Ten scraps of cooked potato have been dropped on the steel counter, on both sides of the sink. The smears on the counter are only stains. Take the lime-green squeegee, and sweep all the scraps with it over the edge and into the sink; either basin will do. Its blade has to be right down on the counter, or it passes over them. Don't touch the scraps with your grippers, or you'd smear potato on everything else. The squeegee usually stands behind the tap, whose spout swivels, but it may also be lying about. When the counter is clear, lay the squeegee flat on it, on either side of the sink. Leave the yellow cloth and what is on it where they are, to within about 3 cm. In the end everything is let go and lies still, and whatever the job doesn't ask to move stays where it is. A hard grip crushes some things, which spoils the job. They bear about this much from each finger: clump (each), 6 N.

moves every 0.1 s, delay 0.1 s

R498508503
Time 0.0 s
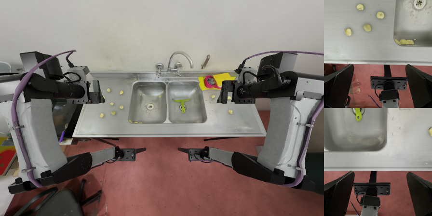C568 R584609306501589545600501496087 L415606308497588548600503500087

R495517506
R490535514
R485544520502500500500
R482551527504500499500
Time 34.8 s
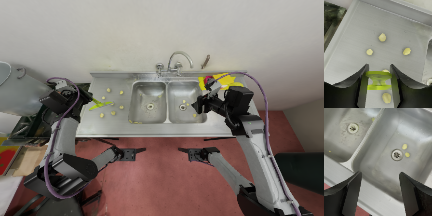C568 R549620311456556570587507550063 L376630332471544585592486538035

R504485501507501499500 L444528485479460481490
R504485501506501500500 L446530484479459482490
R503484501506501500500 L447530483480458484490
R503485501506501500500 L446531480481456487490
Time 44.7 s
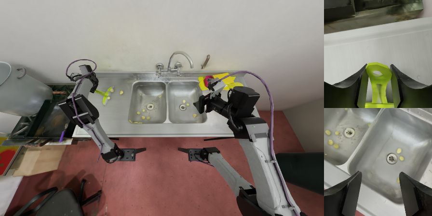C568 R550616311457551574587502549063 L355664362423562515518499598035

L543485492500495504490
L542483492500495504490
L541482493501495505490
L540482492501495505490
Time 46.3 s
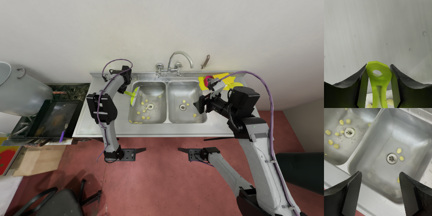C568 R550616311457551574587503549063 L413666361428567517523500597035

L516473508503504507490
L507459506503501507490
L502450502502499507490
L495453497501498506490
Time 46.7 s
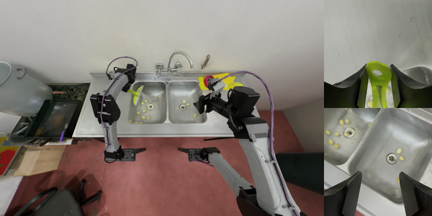C568 R550616311457551574587503549063 L419660363429567522527498596035

L490464489498498504490
L478485477495498500490
L467492473496497495490
L453500465496497488490
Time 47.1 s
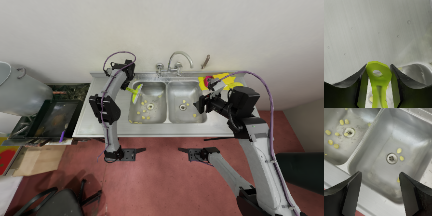C568 R550616311457551574587503549063 L417657358430570516527505596035

L442499467501496483490
L439501469503497479490
L441505473504498478490
L450508479504501479490
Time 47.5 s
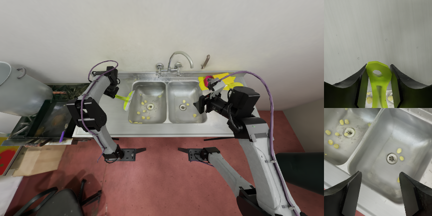C568 R550616311457551574587503549063 L396663342446584504519508598035

L456509480503502480490
L466505486503504483490
L472500490504504487490
L481496495504504491490
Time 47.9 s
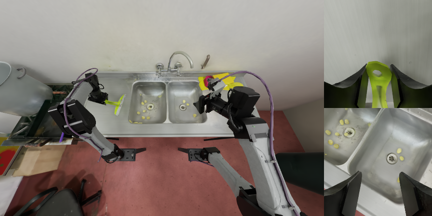C568 R550616311457551574587503549063 L382670333464593501518506598035

L488496497503503494490
L493494501503502497490
L496494503503502499490
L496493504
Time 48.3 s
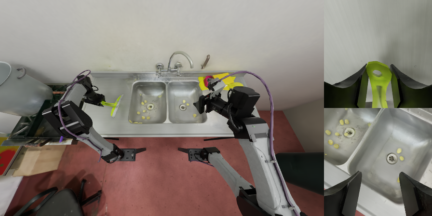C568 R550616311457551574587503549063 L379670332470595502521504598035

L496493503
L495493503
L495493503502499502490
L495493502502499502490
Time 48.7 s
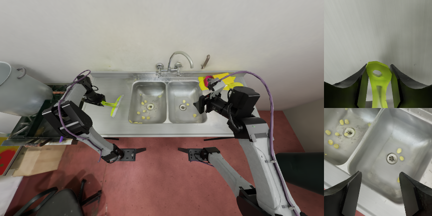C568 R550616311457551574587503549063 L380670332471596503522503598035

L495493502502499502490
L496493503
L497494503
L498494503
L498494503
L498494503
L498494503
L498494502
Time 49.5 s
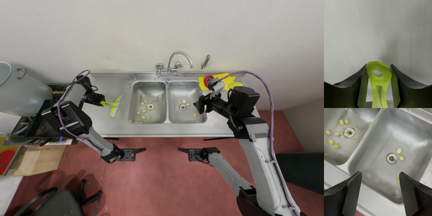C568 R550616311457551574587503549063 L379670332471596504521503598035

L499496502
L499498501
hold
hold
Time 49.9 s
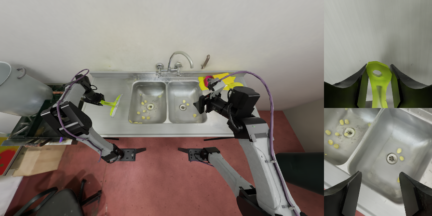C568 R550616311457551574587503549063 L379669333470595505521501598035

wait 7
L500510499499500502490
L500519499499500503490
L501532498499500504490
L501544495499500504490
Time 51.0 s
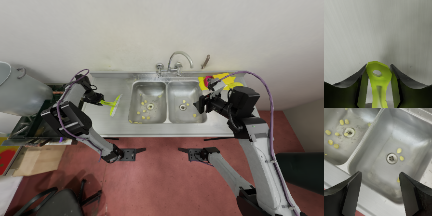C568 R550616311457551574587503549063 L377671333467594506521501598035

L503541496
L503533500
L503523503
L504520501
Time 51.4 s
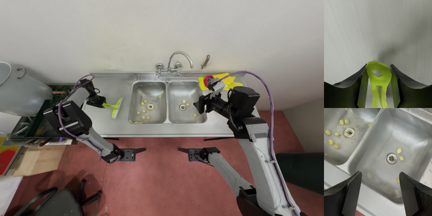C568 R550616311457551574587503549063 L376677333464593507520500598035

L507520497497500499490
L508520495496501498490
L508520494495500498490
L508520493495501498490
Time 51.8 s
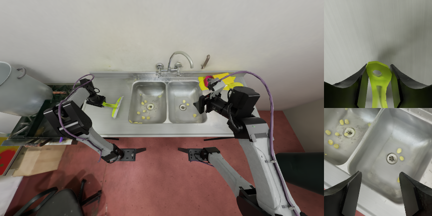C568 R550616311457551574587503549063 L376677333463593508520499598035

L508518493495500498490
L505513494497500498490
L502505498
L501503499
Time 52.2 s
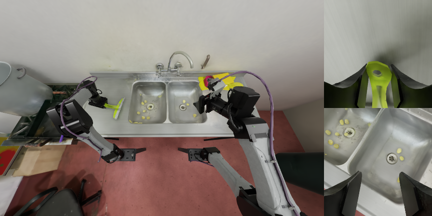C568 R550616311457551574587503549063 L378681332465593505521503598035

L501503499
L501503499
L501503499
L501503499
L501503499
L501503499
L501503499
L501503499
L501503499
L501503499499500499528
L501503499499500500528
L501503499499500500526
L501503499
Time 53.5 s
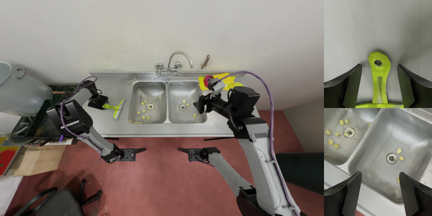C568 R550616311457551574587503549063 L378681332464593505520503598061

L500500500500500500500
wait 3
L500492500
L500483500
L501469499502500501500
L501454498504500502500
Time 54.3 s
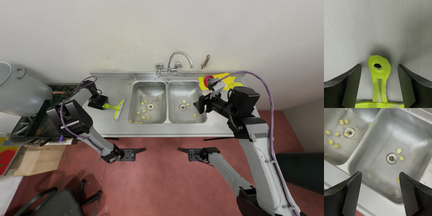C568 R550616311457551574587503549063 L378681332464593505520503598062

L503438493511500506500
L505424490519501510500
L506419488524501513500
L505424491526501514500
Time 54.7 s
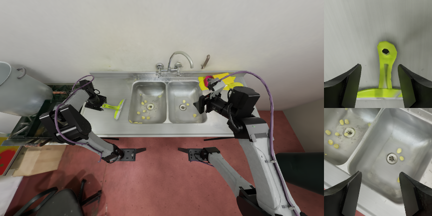C568 R550616311457551574587503549063 L381668326461591513520495598062

L501437498524500513500
L499447500521500512500
L497457503517500510500
L497462504514500509500
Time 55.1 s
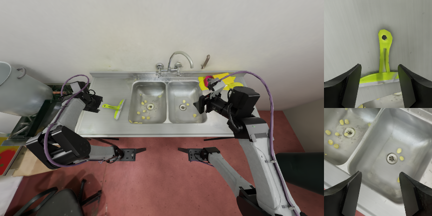C568 R550616311457551574587503549063 L383657323454585527521481596062

L496468506511500507500
L496472506509499506500
L495474506508499505500
L496475505508500505500
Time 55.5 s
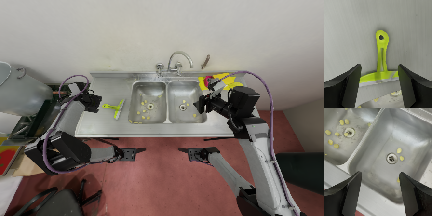C568 R550616311457551574587503549063 L383654323452582530522478595062

L496475505508500505500
L496475505508500505500
L496477505507500505500
L497484504504500503500
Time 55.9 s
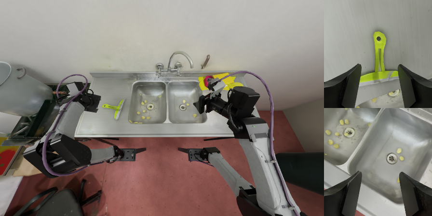C568 R550616311457551574587503549063 L382651323450580534522474594062

L498493503
L499497502
L499497502
L499497502
L499497502
L499497502
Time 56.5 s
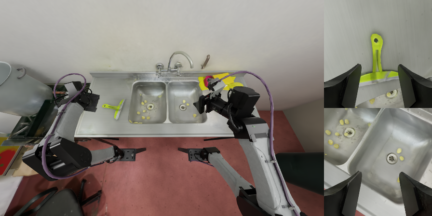C568 R550616311457551574587503549063 L382648324449578535522472593062

hold
hold
L501503499
L501503498
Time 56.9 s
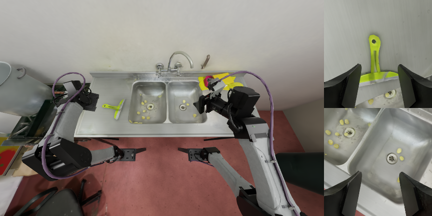C568 R550616311457551574587503549063 L381647324448578536522471593062

L501503499
L501503499
L501503499
L501503499
L501503499
L501503499
L501503499
L500502499
L500502499
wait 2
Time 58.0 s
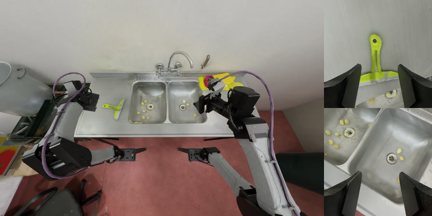C568 R550616311457551574587503549063 L382648324449578536522472593062

done
